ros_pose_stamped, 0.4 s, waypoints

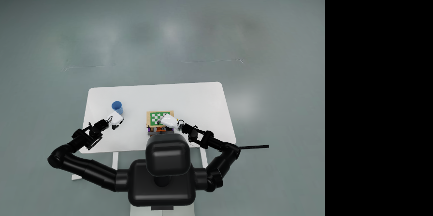R 370 13 161, -19 75 -63, 71 55 43, 27, tips -45 122 184, -47 171 203, -49 123 148, -68 130 138, -88 137 128. L 382 292 169, -10 -15 -98, 82 -57 0, 12, tips 36 116 189, 39 166 199, 43 125 148, 65 130 140, 85 134 133. Camera -90 -7 1309, 47 0 -88, -1 -100 0
right_pose: {position: {x: 0.3699, y: 0.0128, z: 0.1608}, orientation: {x: -0.320, y: -0.845, z: -0.350, w: 0.246}}
right_gripper: {position: 0.0271}
right_thumb: {thumb_x: -0.0447, thumb_y: 0.1225, thumb_z: 0.1836}
right_index: {index_x: -0.0472, index_y: 0.1710, index_z: 0.2029}
right_middle: {middle_x: -0.0492, middle_y: 0.1234, middle_z: 0.1485}
right_ring: {ring_x: -0.0683, ring_y: 0.1300, ring_z: 0.1377}
right_little: {little_x: -0.0875, little_y: 0.1368, little_z: 0.1278}
left_pose: {position: {x: 0.3824, y: 0.2917, z: 0.1691}, orientation: {x: 0.882, y: 0.463, z: -0.078, w: 0.044}}
left_gripper: {position: 0.0116}
left_thumb: {thumb_x: 0.0363, thumb_y: 0.1163, thumb_z: 0.1887}
left_index: {index_x: 0.0391, index_y: 0.1663, index_z: 0.1992}
left_middle: {middle_x: 0.0433, middle_y: 0.1250, middle_z: 0.1477}
left_ring: {ring_x: 0.0646, ring_y: 0.1302, ring_z: 0.1405}
left_little: {little_x: 0.0854, little_y: 0.1342, little_z: 0.1330}

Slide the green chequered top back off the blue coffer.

right_pose: {position: {x: 0.3693, y: 0.0151, z: 0.1554}, orientation: {x: -0.324, y: -0.845, z: -0.344, w: 0.250}}
right_gripper: {position: 0.0333}
right_thumb: {thumb_x: -0.0446, thumb_y: 0.1232, thumb_z: 0.1833}
right_index: {index_x: -0.0473, index_y: 0.1707, index_z: 0.2028}
left_pose: {position: {x: 0.3823, y: 0.2923, z: 0.1685}, orientation: {x: 0.882, y: 0.463, z: -0.078, w: 0.043}}
left_gripper: {position: 0.0108}
left_thumb: {thumb_x: 0.0363, thumb_y: 0.1157, thumb_z: 0.1888}
left_index: {index_x: 0.0391, index_y: 0.1668, index_z: 0.1993}
